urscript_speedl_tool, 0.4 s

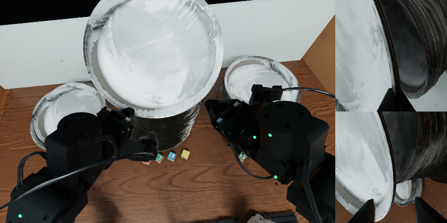R 89 399 213, -47 43 77, 49 85 -18, 38. L -98 422 220, 29 44 85, -35 87 -34, 4. Camera 912, -2 89 46, 100 2 0

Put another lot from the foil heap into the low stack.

speedl(in_tool([0.001, 0.002, 0.091, 0.03, -0.03, 0.03]), a=5) # right
rq_move(150) # right
speedl(in_tool([0.000, 0.000, 0.000, 0.00, 0.00, 0.00]), a=5) # left
rq_move(254) # left
